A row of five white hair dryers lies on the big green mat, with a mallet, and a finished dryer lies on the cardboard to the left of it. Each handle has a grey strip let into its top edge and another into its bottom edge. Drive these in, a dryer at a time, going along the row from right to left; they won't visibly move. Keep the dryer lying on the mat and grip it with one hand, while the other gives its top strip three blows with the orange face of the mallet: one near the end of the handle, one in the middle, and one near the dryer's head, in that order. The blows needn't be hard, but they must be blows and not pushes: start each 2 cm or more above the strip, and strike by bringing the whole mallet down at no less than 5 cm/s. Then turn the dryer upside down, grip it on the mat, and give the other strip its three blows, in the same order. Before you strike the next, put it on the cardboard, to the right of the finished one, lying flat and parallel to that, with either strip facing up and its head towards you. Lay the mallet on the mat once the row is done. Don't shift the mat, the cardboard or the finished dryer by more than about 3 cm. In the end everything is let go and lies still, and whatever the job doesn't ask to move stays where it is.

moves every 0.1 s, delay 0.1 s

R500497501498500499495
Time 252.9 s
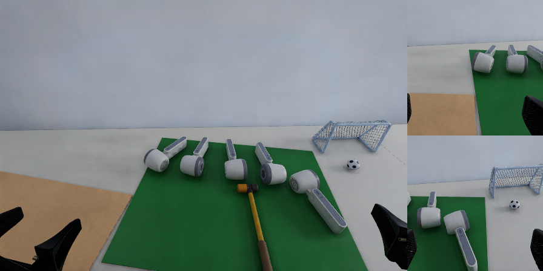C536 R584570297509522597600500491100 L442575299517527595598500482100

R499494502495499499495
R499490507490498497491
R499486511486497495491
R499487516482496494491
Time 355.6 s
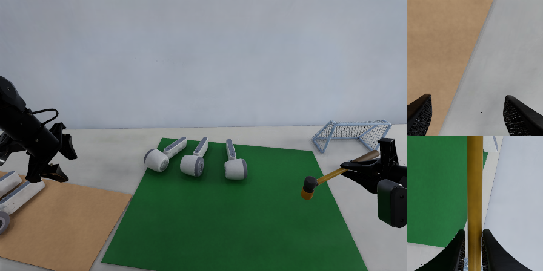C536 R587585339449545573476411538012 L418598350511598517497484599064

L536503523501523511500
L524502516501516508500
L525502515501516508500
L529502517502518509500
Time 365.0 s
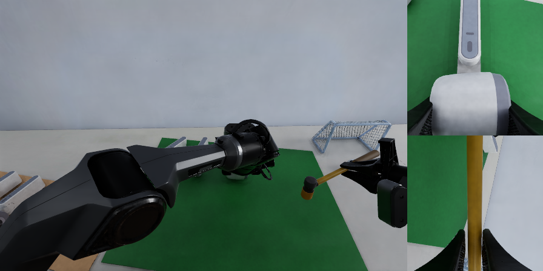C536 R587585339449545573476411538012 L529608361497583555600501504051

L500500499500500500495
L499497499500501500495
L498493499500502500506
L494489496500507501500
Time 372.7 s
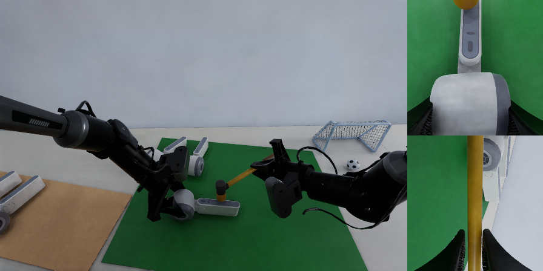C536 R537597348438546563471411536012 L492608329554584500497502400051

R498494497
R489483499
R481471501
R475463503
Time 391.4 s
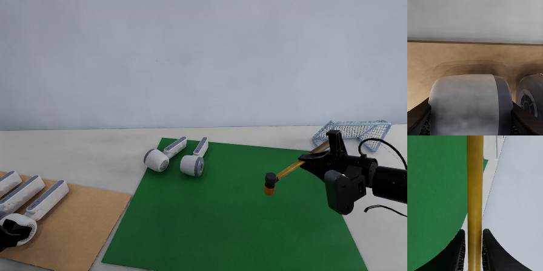C536 R565585346444546569470411534012 L401610310513585552402501522055

L500499501500500500509
hold
hold
hold
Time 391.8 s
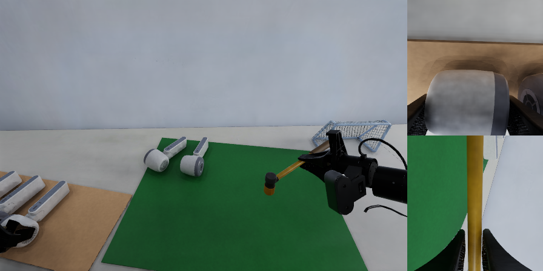C536 R565585346444546569470411534012 L401610310513585552403502522064

L499492498
L498484494501500500500
L498471489501502501500
L498463484500505503500
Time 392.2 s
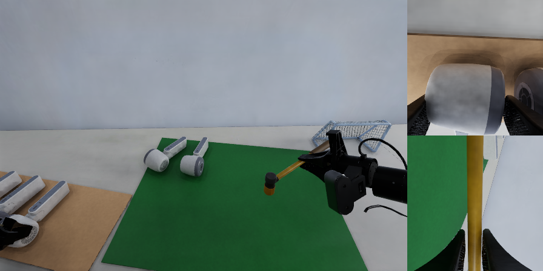C536 R565585346444546569470411534012 L400604309513584553403501522064

L500469488498510506500
L503478493497514509500
L505489500497518511500
L506495506497521512500
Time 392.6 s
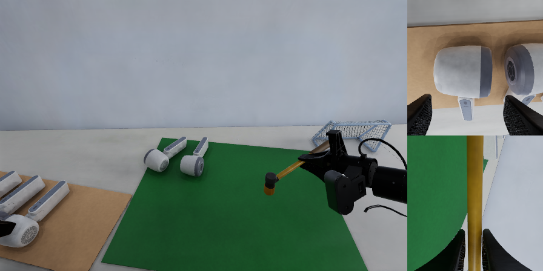C536 R565585346444546569470411534012 L400597307513586549407493536064

L507498510497523513500
L507500512497524514500
L506502513497524514500
L505502514498524514500
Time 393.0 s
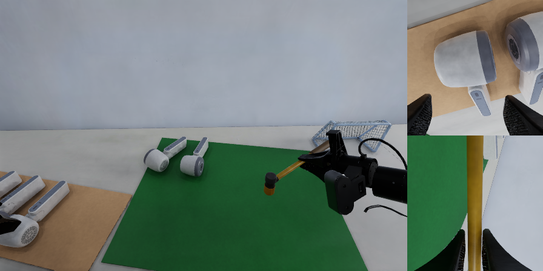C536 R565585346444546569470411534012 L403596311514589544418486556064

L504502515499525514500
L504501516499525514500
L506501517499525514500
L506501518499524515500
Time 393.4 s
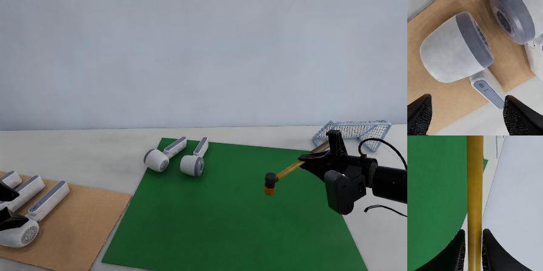C536 R565585346444546569470411534012 L405596316514591538438478575064

L507501519500524515500
L507501520500524514500
L508501520501525514500
L510500521501525514500
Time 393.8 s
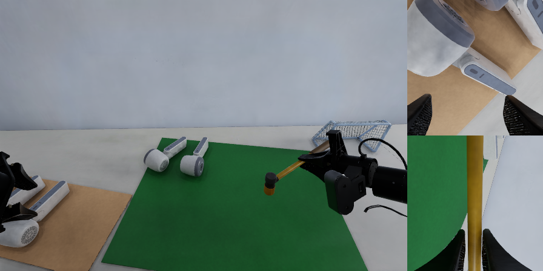C536 R565585346444546569470411534012 L409597322512593534463472588064

L511500522502525514500
L512499522502525514500
L513499523503525514500
L514499523503525514500
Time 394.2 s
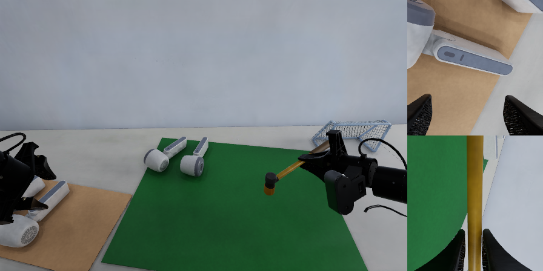C536 R565585346444546569470411534012 L413597329509594532491469594064

L516499524504525514500
L517498524504525514500
L519498524504525513500
L521497524504526513500
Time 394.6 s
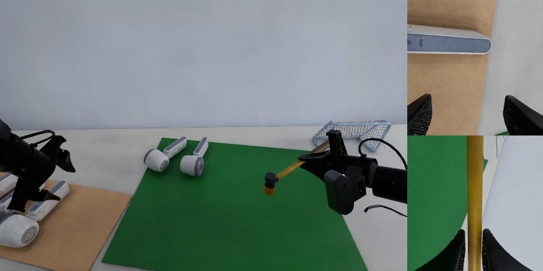C536 R565585346444546569470411534012 L420597336506594532519467592064

L523497524505526513500
L525497524506526513500
L526497524506526513500
L528497524506526513500
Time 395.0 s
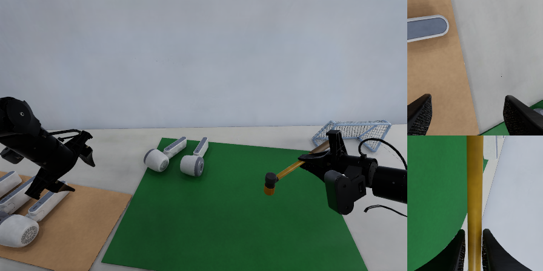C536 R565585346444546569470411534012 L428597343504594534547468582064

L530497524506526512500
L532496523507525512500
L534496522507525512500
L536496521508526512500
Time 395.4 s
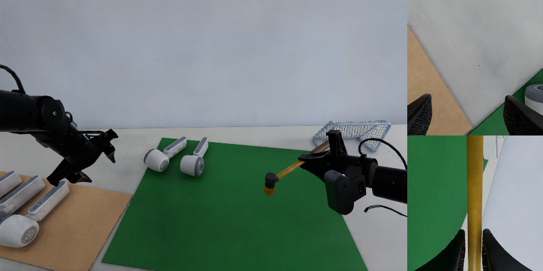C536 R565585346444546569470411534012 L439596349503593537570472565064

L538495520508526511500
L539495519508526511500
L541495517508526511500
L542495516508526511500
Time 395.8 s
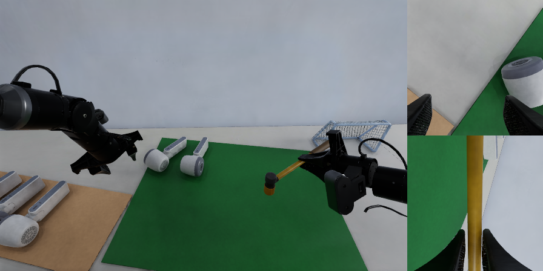C536 R565585346444546569470411534012 L451596354503591541588478542064

L545495514509526510500
L546495513509526510500
L532495510507518507500
L533496508507518506500
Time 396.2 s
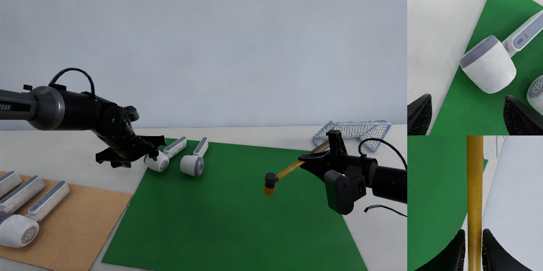C536 R565585346444546569470411534012 L465596357506589545597485518064

L537496507508520507500
L532496506507517506500
L536496505508518506500
L536496505508518506500
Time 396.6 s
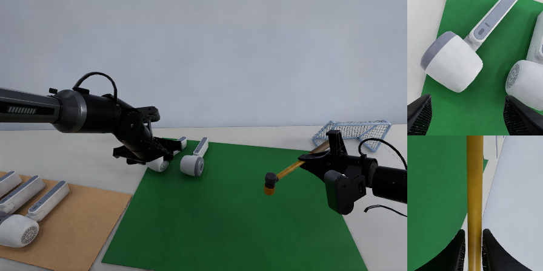C536 R565585346443546569470411534012 L474596358508587548600490501064

L534495504507517505500
L531496503506516504500
L528496502506514504500
L525497502506513503500
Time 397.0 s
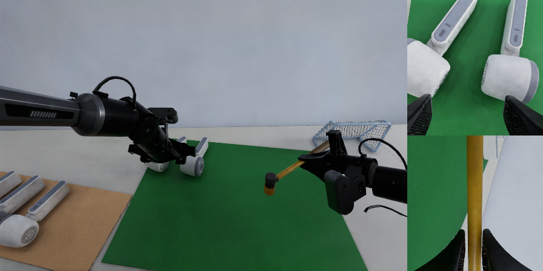C536 R565585346443546569470411534012 L483597358511586550599496485064

L523497502505511503500
L519497502505510502500
L515496502504508502500
L514496502504507501500
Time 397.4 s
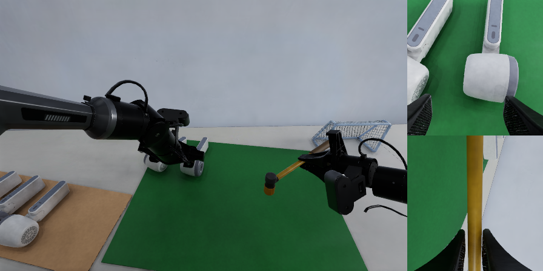C536 R565585346443546569470411534012 L488597358513585551597499477064

L514497502504507501500
L514497501504507501500
L515497501504507502500
L513496502504506501500
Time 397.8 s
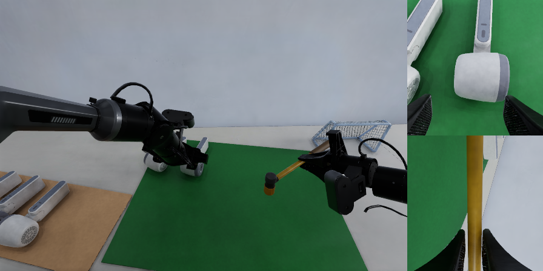C536 R565585346443546569470411534012 L491598357514585551596501472064

L510495502504505500500
L507496502503504500500
L506496502503503500500
L506496502503503500500
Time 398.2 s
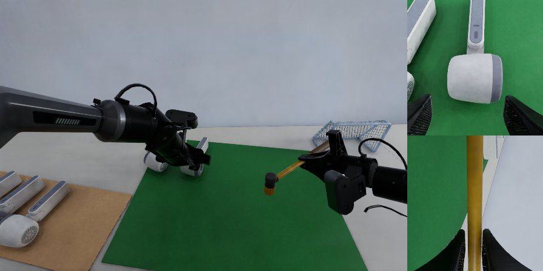C536 R565585346443546569470411534012 L492598357514584552596501471064

L506496502503503500500
L505497502502502499500
L503498501
L501498501
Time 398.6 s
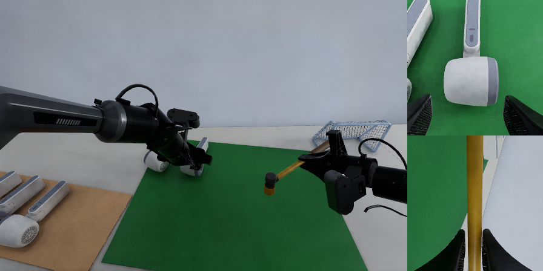C536 R565585346443546569470411534012 L493597358516583553595502469064

hold
hold
hold
L502505503500500500510
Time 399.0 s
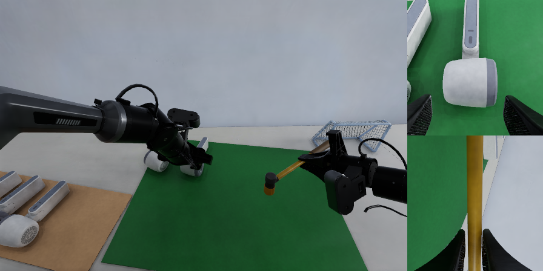C536 R565585346443546569470411534012 L493597358516583553595502469066

L504510507500500500510
L506515511500500500506
L505517512
L504516511
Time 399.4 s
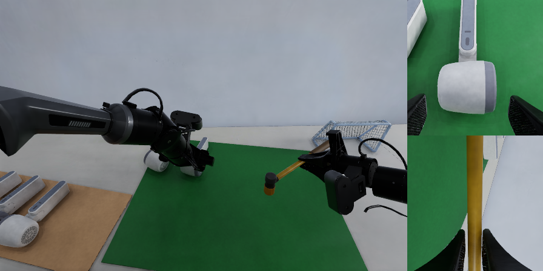C536 R565585346443546569470411534012 L495601360516583553595502468073

L502513510
L501510509
L500507507
L500506506
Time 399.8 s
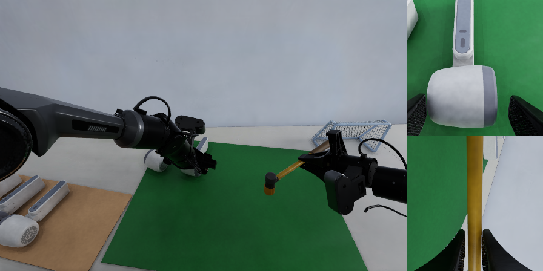C536 R565585346443546569470411534012 L497605362516583553594502467073

L499506506
L499507507
L499508507
L499506506
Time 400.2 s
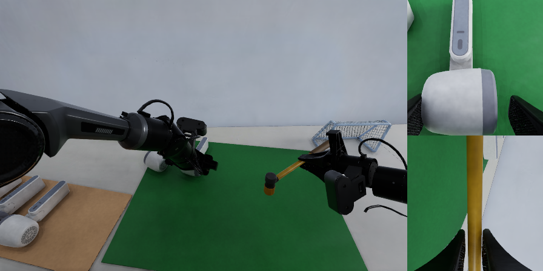C536 R565585346443546569470411534012 L498607363516583553594502467073

L498503504
L497501503
L497500503
L497500503
L496500503
L497500502
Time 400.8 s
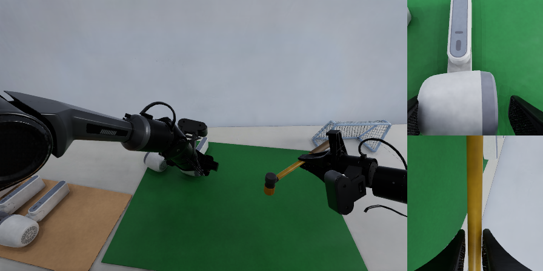C536 R565585346443546569470411534012 L498608364516583553594502467073

L497500502
hold
hold
hold
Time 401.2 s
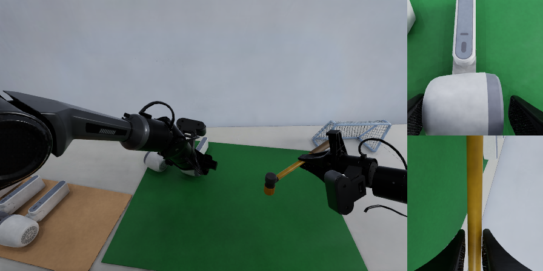C536 R565585346443546569470411534012 L497608365516583553595502468073

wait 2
L500500500500500500495
L500500499500500500495
L500500499500500500491
L500501500500500500491
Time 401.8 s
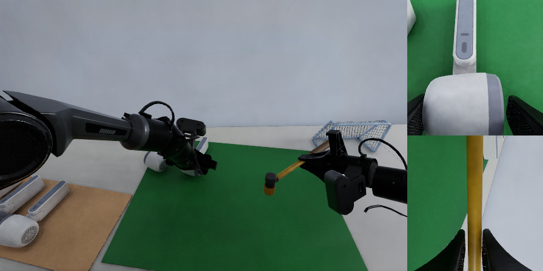C536 R565585346443546569470411534012 L497608365516583553595502468067

L500500500500500500491
L500500499500500500491
L500500499500500500491
L501500500500500500491
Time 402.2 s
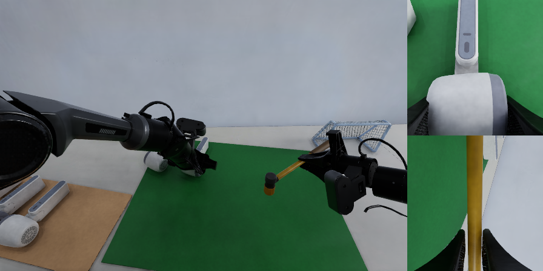C536 R565585346443546569470411534012 L497608365516583553595502468053

L501501499500500500491
L500501499500500500491
L500500500500500500495
L500500500500501500495
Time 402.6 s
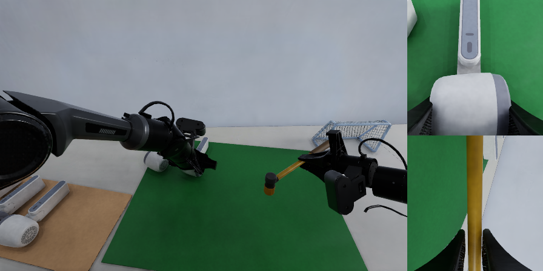C536 R565585346443546569470411534012 L497608365516583553595502469051

L500497499500501500495
L500493498501502499506
L500489493501507499500
L499485489501511499500
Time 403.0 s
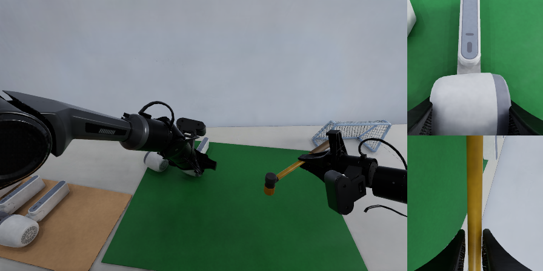C536 R565585346443546569470411534012 L497608364517583553594503466051

L499484485501515499500
L499485484501518499500
L499488483501520500500
L499490482502520500500
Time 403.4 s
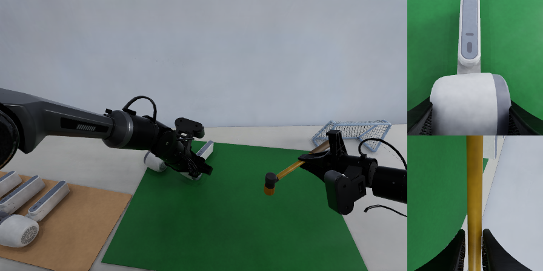C536 R565585346443546569470411534012 L496605358526584547586502448051

L500491481502521500500
L500491481502522499500
L500492480501523499500
L499492478500524500500
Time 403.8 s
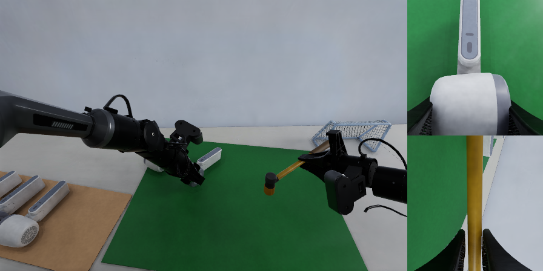C536 R565585346443546569470411534012 L496604352537584540570503429051

L500494475500524500500
L500494474500525500500
L501494474499525499500
L501495473499525499500
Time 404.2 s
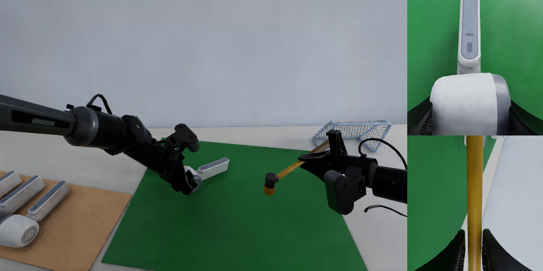C536 R565585346443546569470411534012 L495603343546584527546504411051

L501495473499525499500
L501495472499525499500
L501495471498525499500
L501495470498526499500
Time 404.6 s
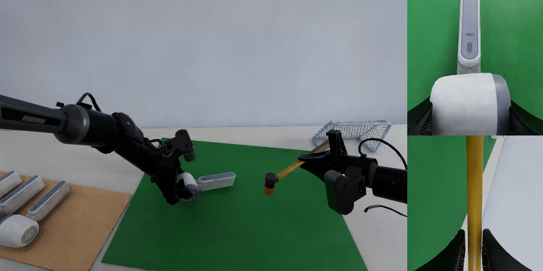C536 R565585346443546569470411534012 L494603337550585516524504403051

R491498503 L501498472498524498500
R482496505501500500490 L501500476499522498500
R472498506 L501504483499515498500
R470499506 L501506488498510499500
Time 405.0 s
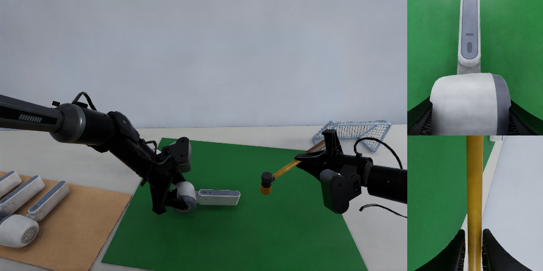C536 R560585347442545568470411534012 L493604330553585504502504400051

R473501504 L501507491498505499500
R478502502 L502506492498504498500
R482502501 L502505493498503498500
R489502500 L503503494498502498500
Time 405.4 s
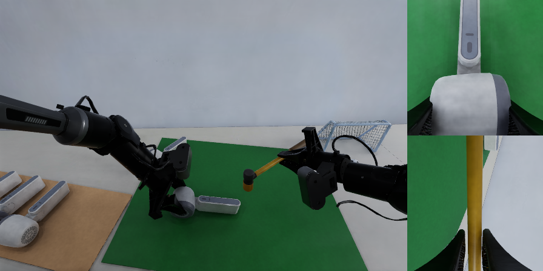C536 R551585349443545569470411533012 L493606329552585501496504400051

R492503498 L503502495498500498500
R492504497499501500490 L503502496497500498500
R491505497 L502503496497500498500
R491505497 L502503496498500498500
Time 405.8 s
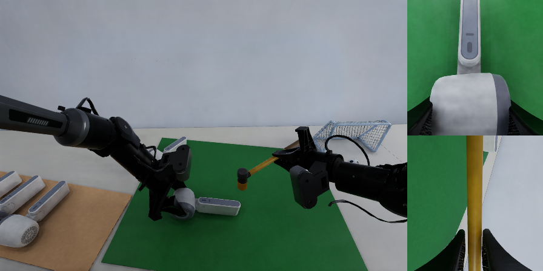C536 R549585349443544569470410533012 L493607329553585501497504400051

R491507496 L503503496
R491508496497501499490 L503503495
R494508496497501499490 L503503495
R497507496 L503502495497500498500
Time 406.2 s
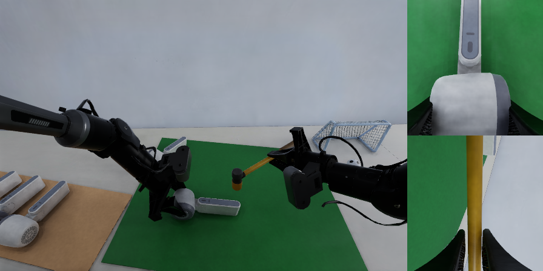C536 R546586349443544569470410533012 L493608329553585502497504400051

R499505496 L502502495497501499500
R500505496 L503501495497501499500
R500505496 L503501495497501498500
R500505496 L502500495
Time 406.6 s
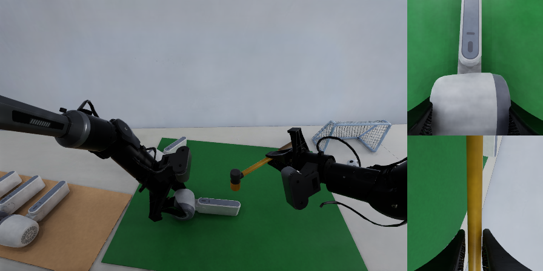C536 R546586349443545569471411534012 L493608329553585502497504400051

R500504497 L502500496
R500502499 L502500496
L501500496
L501500497
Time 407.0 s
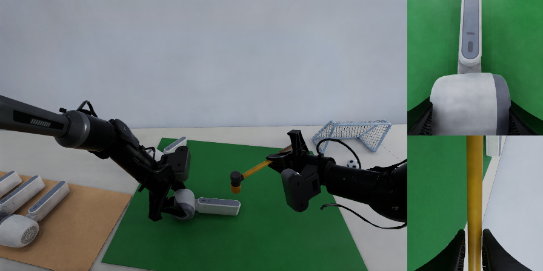C536 R546587348444546569470411535012 L493608329554584500497502400051

L501500498
hold
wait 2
R499514496
R499529492
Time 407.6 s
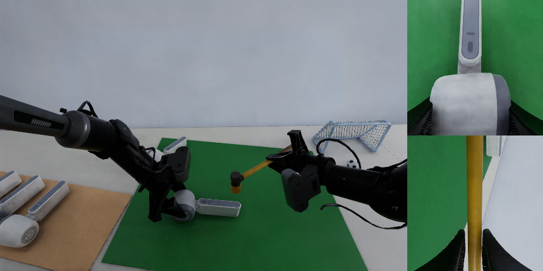C536 R546588348444546569470411536012 L493608328554584500497502400051

R499539489
R499529492
R499508497
R499496500
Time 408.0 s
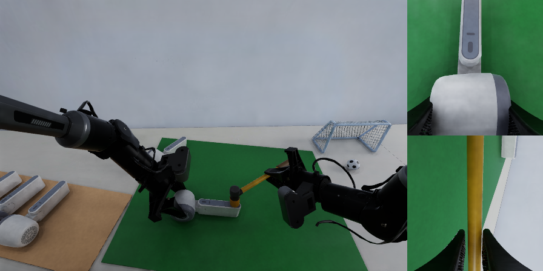C536 R546597346444546569472411536012 L493608328554584499497502400051

R490485502
R482473505
R475464507
R481467509
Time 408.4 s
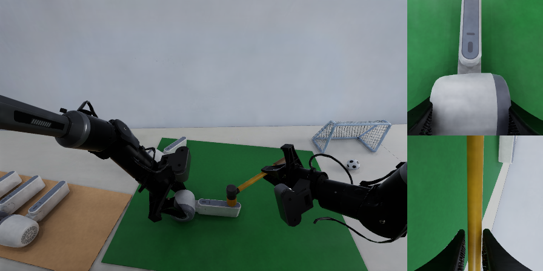C536 R542592346444548568468412536012 L493608328554584499497502400051

R489494505
R494518499
R495534496
R496526495
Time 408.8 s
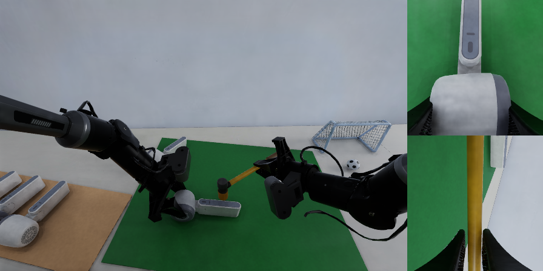C536 R539596346445547568470412537012 L493608328554584499497502400051

R497508498
R498495500
R490483503
R482472505
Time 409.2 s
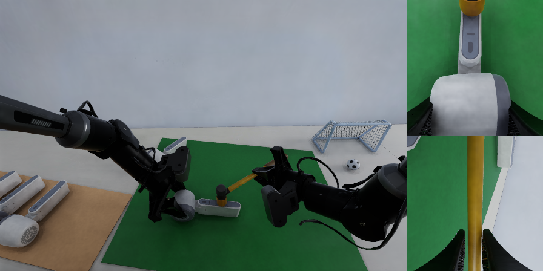C536 R538596346445547569470412537012 L493608328554584499497502400051

R475463508
R480467509
R488493505
R493518499
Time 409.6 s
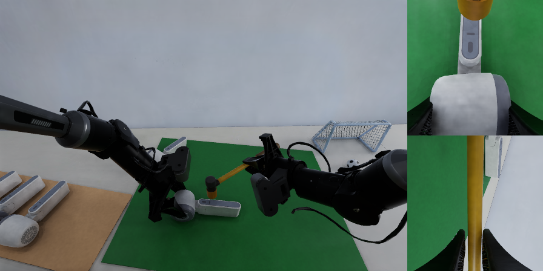C536 R531589347444548568469412536012 L493608328554584499497502400051

R495533496
R496526496
R497507499
R498494501
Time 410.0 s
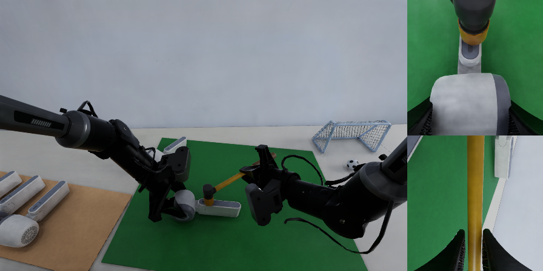C536 R530596346445547569471412536012 L493608328554584499497502400051

R501488502503498501490
R505482504504499501490
R514474508507499502490
R524469511508500503490
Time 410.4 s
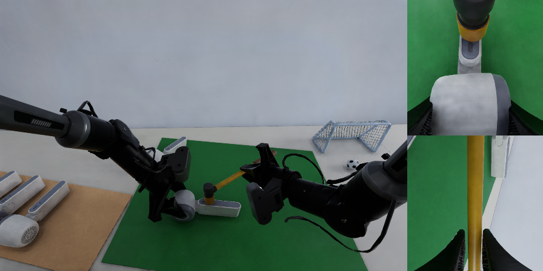C536 R532593347445545570470411534012 L493608328554584499497502400051

R524472510507501503490
R527474509506500502490 L500495500
R531477509506500502490 L501491500
R536479509505500502490 L501487500
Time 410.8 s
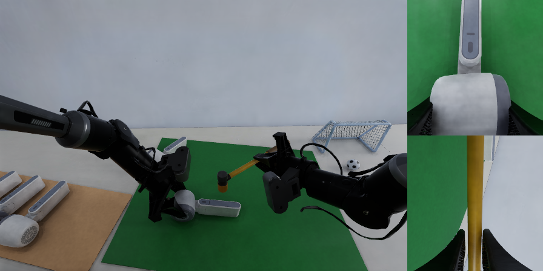C536 R542587350446541573472409530012 L493608328554584499496501400051

R538481508505500501490 L506477500501500497500
R539482506504500501490 L510468501502499495500
R540484504504500501490 L514464502502499493500
R541487501503501500490 L521462500501498489500
